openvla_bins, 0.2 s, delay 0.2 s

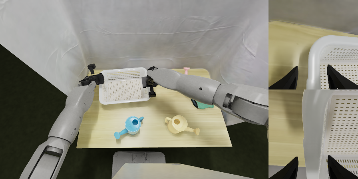R 99 -33 928, -2 24 97, -99 10 -5, 45. L -245 -85 948, 9 -28 96, 97 -17 -14, 45. Base. Head 0 64. Camera 926, 1 -44 -90

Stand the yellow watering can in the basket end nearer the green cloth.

133 117 107 131 129 128 155 131 118 100 130 135 140 114 128 128 128 128 128
